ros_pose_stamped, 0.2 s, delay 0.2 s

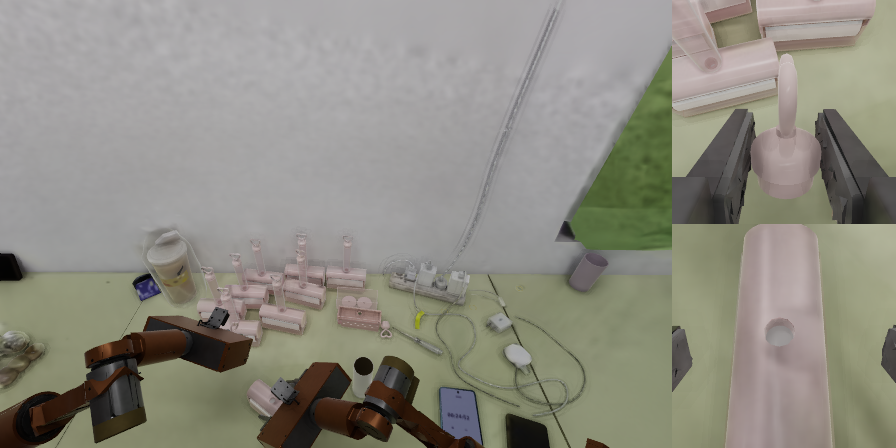R 524 119 70, 39 59 -71, 83 -55 0, 68. L 613 217 155, 58 -19 -79, -31 -95 0, 21. Base. Camera 253 -2 733, 78 1 -62, 1 -100 -1
right_pose: {position: {x: 0.5245, y: 0.1190, z: 0.0705}, orientation: {x: -0.814, y: -0.439, z: -0.336, w: 0.179}}
right_gripper: {position: 0.0684}
left_pose: {position: {x: 0.6134, y: 0.2170, z: 0.1552}, orientation: {x: 0.935, y: -0.150, z: 0.317, w: 0.050}}
left_gripper: {position: 0.0206}
base: {forward: 0.0000, left: 0.0000, turn_left: 0.000}

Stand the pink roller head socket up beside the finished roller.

right_pose: {position: {x: 0.5297, y: 0.1257, z: 0.0532}, orientation: {x: -0.816, y: -0.435, z: -0.336, w: 0.181}}
left_pose: {position: {x: 0.6134, y: 0.2168, z: 0.1551}, orientation: {x: 0.935, y: -0.150, z: 0.317, w: 0.050}}
left_gripper: {position: 0.0171}
base: {forward: -0.0002, left: 0.0000, turn_left: 0.000}
